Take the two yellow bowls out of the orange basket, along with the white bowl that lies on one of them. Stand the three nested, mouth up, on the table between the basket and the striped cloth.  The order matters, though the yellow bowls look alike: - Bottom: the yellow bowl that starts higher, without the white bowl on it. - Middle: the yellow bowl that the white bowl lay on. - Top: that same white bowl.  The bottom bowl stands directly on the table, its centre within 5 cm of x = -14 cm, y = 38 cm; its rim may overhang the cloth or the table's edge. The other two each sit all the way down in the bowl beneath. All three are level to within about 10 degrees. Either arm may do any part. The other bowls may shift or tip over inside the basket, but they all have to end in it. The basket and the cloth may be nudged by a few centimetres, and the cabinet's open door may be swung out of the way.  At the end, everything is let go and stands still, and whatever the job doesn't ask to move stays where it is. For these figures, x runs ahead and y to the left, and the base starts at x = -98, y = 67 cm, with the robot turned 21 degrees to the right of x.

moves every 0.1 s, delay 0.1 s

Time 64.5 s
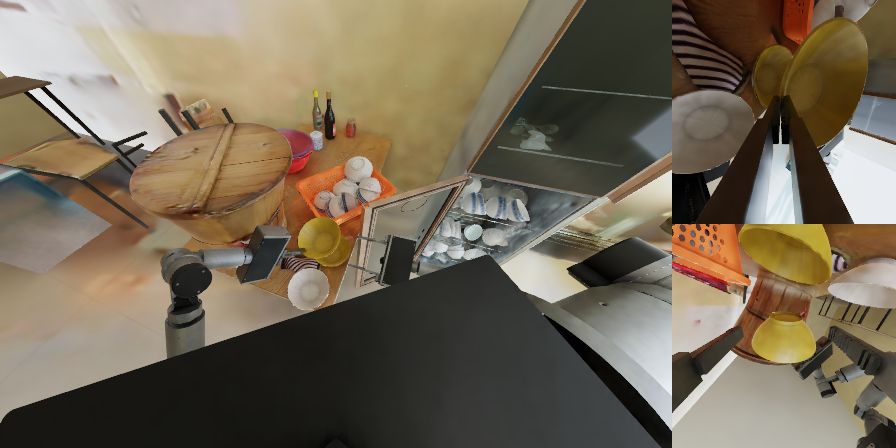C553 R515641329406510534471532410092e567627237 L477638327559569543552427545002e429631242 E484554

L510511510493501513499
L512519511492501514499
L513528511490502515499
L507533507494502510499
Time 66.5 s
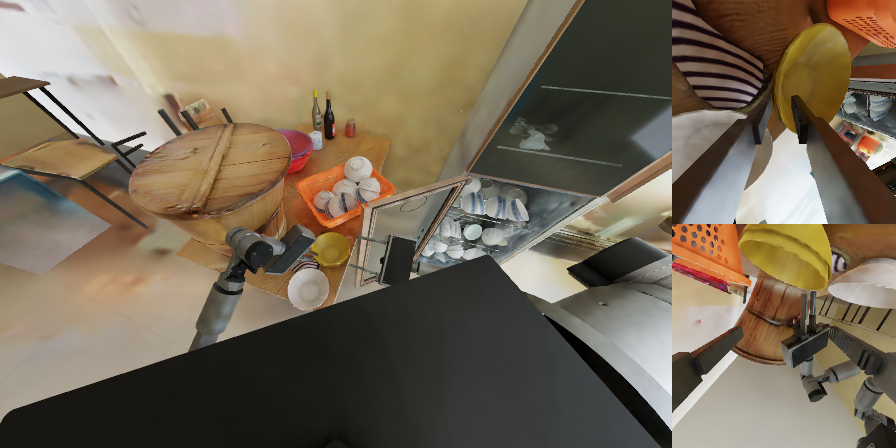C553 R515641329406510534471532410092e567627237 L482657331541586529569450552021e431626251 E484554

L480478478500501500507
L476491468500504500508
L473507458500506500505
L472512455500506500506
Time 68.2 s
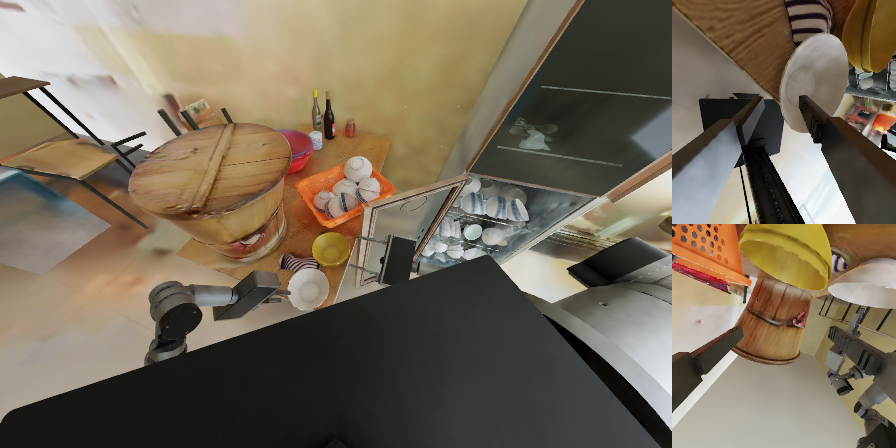C553 R515641329406510534471532410092e567627237 L461662297545586524576449540033e417637225 E484554

L507514503500500500490
L506512503500500500493
L503506502500500500477
L501501500500500500480
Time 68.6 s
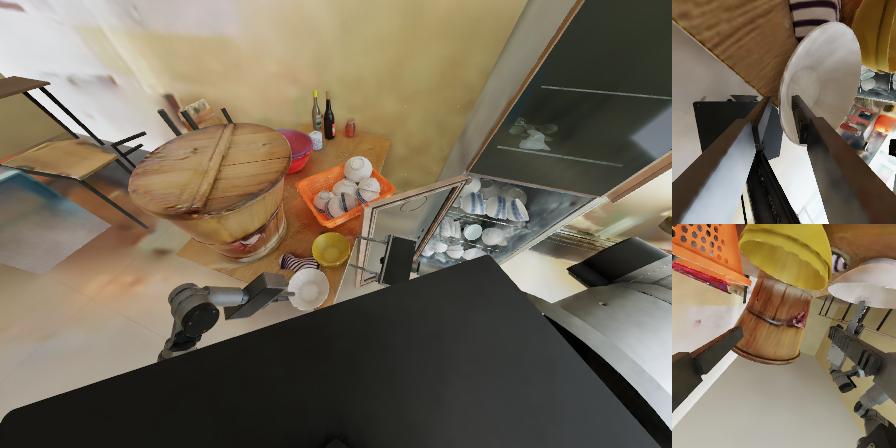C553 R515641329406510534471532410092e567627237 L464668299545586524576449540016e417638223 E484554

L500499500500500500490
hold
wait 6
L502491503
L503482506
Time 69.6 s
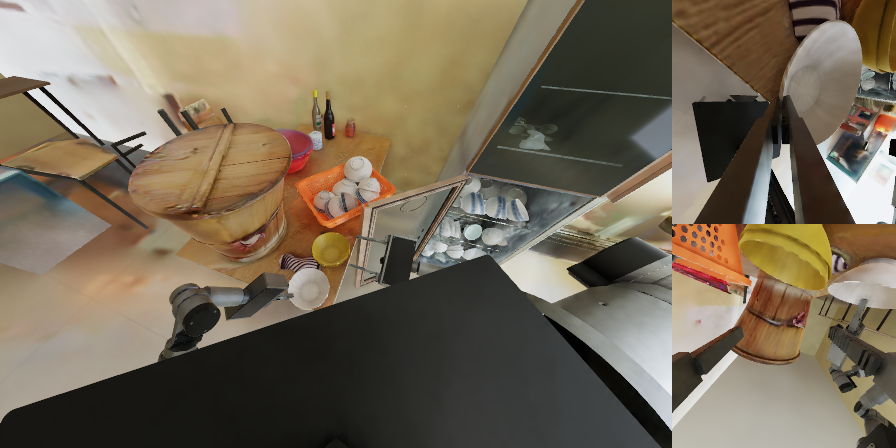C553 R515641329406510534471532410092e567627237 L464668299544586524577449540003e418637224 E484554

L505472509
L507464512
L507463513
L506465512
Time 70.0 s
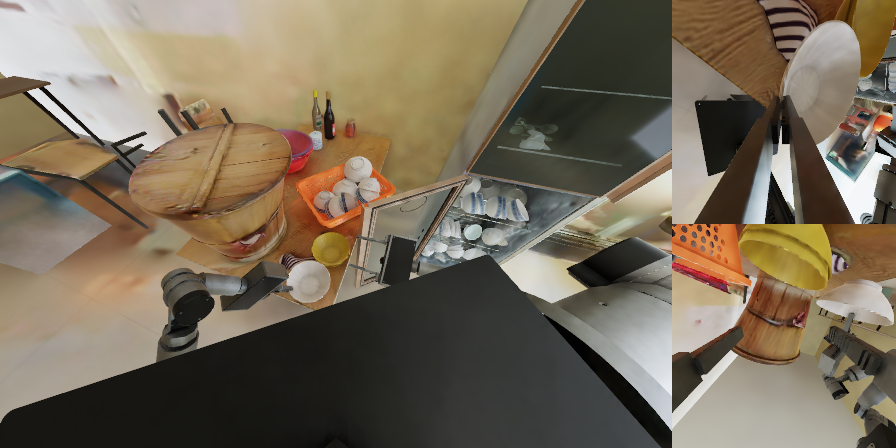C553 R515641329406510534471532410092e567627237 L465656303544587524577450540003e421635234 E484554

L505474509
L504482506
L502491503
L500497501
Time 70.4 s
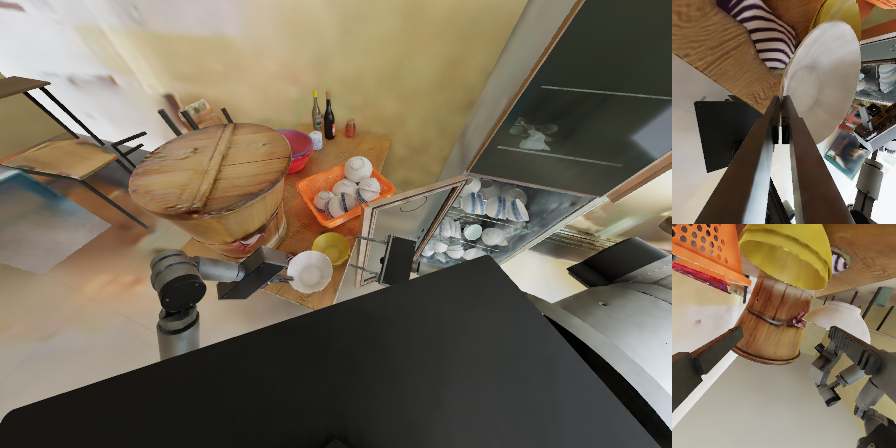C553 R515641329406510534471532410092e567627237 L467646306544587524577450540003e425631243 E484554

hold
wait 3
L506498510500498500499
L512497519500497501499
L520496530499495501499
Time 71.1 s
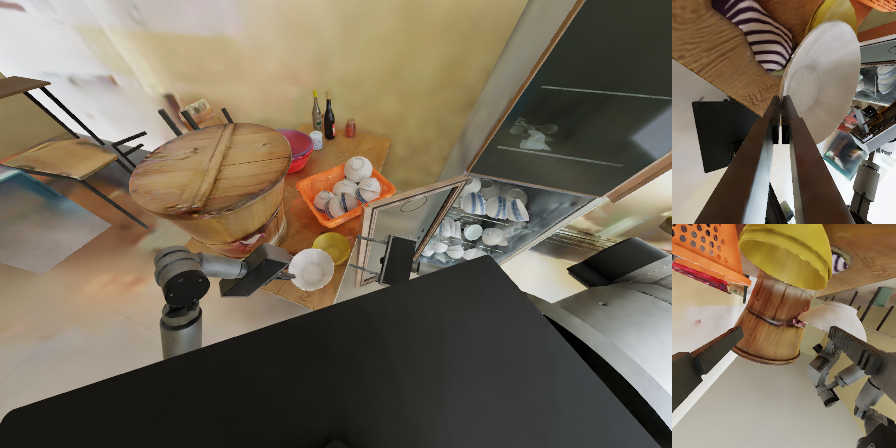C553 R515641329406510534471532410092e567627237 L469646309543587524576450541003e426630246 E484554

L526496539499493500499
L529499544500493500499
L530502546500492501499
L519518529500495501499
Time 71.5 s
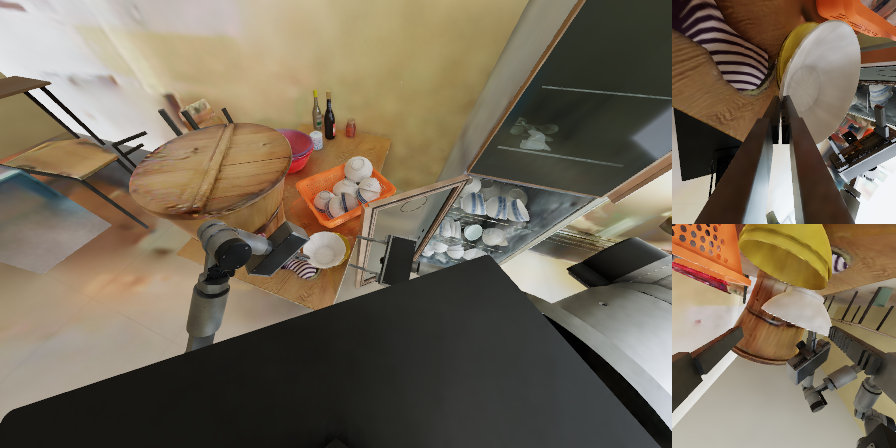C553 R515641329406510534471532410092e567627237 L480646326540587527572452549003e432624254 E484554

L508532513
L502528504
L500519500
L500513500
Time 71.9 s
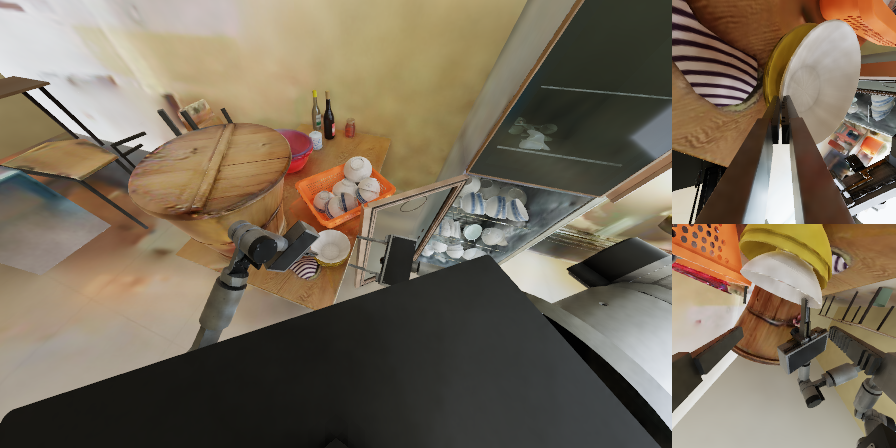C553 R515641329406510534471532410092e567627237 L484656332539588529571452552003e433624254 E484554

L500510500
L500505500
hold
hold
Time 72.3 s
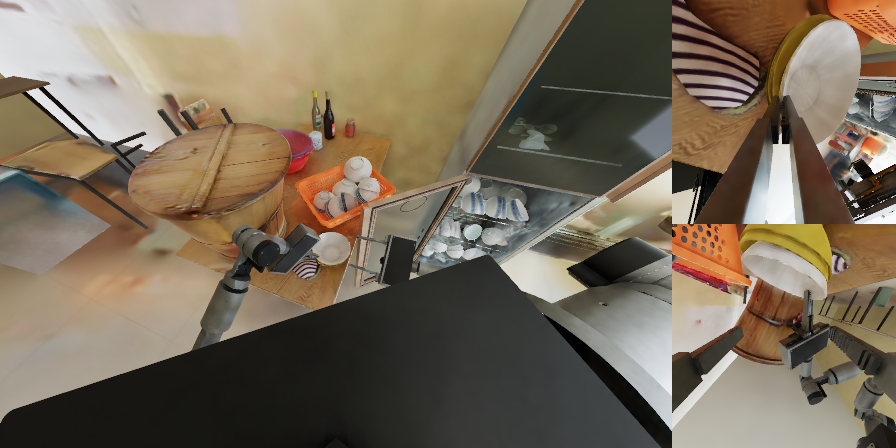C553 R515641329406510534471532410092e567627237 L484659332539587529570451552003e433625252 E484554

hold
L500497500500499500515
L500495500500499500515
L500496500500500500512
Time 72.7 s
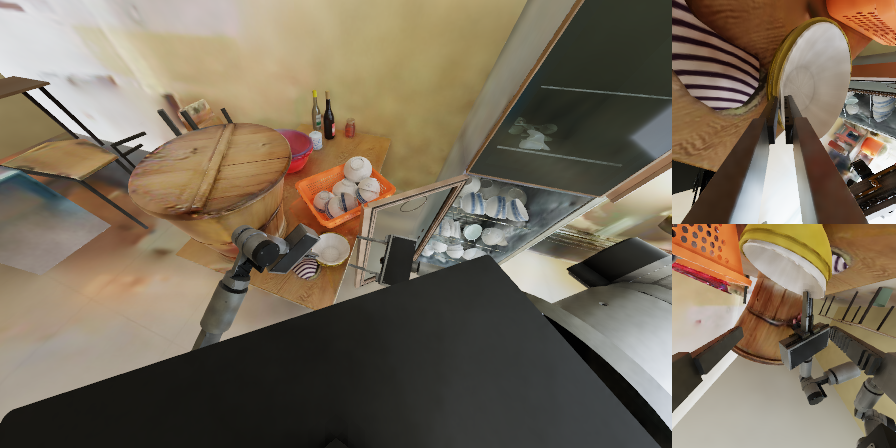C553 R515641329406510534471532410092e567627237 L484659332539587529570451552011e433625252 E484554

L500498500
L496489497500500500506
L491480494500500500505
L489468492500500500512
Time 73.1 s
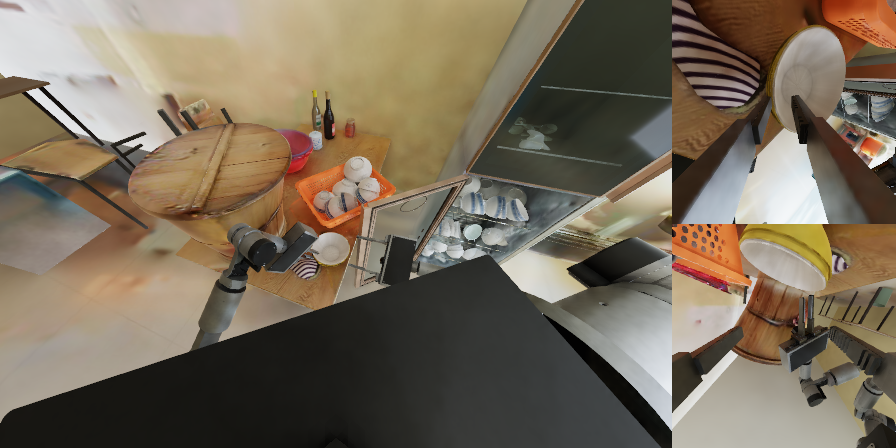C553 R515641329406510534471532410092e567627237 L482655332539587530570451552021e433624253 E484554

L488459491500500500511
L490456493500500500517
L493456495500500500512
L496467497500500500510
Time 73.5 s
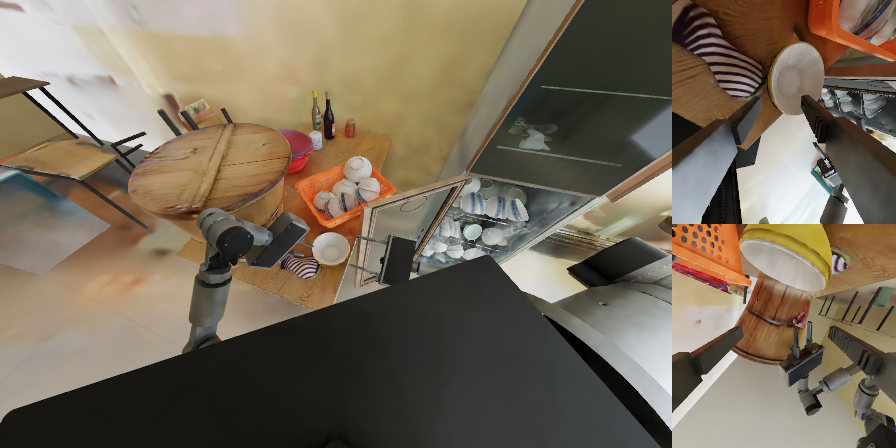C553 R515641329406510534471532410092e567627237 L478638328539587530570451552042e434620259 E484554

L498478499500500500505
L499489499e495494508
L499497499e493499504
hold
